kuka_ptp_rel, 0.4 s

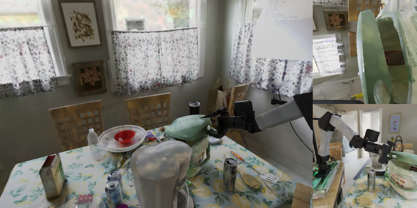R joints -31 112 71 22 -25 85, 522 -183 287, 95 -8 -29, -28 8 -96, 74. Camera 154 550 705, 63 -69 -35, -75 -66 -6

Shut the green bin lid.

PTP_REL {A1 -0.07, A2 2.28, A3 -2.67, A4 1.28, A5 0.40, A6 -1.48}
GRIP(71.6)
